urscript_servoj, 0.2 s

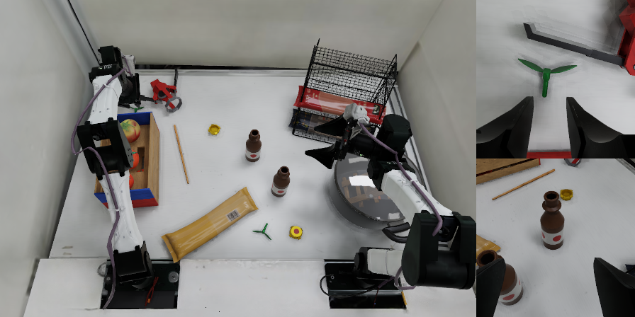R joints -4 75 39 23 -70 -13, 323 -168 206, 40 91 -9, 92 -40 0, 80. L joints 11 143 135 -51 3 6, 568 406 59, 50 4 -86, 7 -100 0, 31. Camera -155 46 951, 49 -1 -87, 0 -100 1
servoj([-0.0654, 1.3022, 0.6749, 0.3993, -1.2231, -0.2209]) # right
rq_move(21) # right
servoj([0.1879, 2.4984, 2.3543, -0.8875, 0.0471, 0.1018]) # left
rq_move(165) # left

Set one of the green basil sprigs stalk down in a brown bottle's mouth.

rq_move(23) # right
servoj([0.1952, 2.5145, 2.3387, -0.8658, 0.0685, 0.1357]) # left
rq_move(168) # left
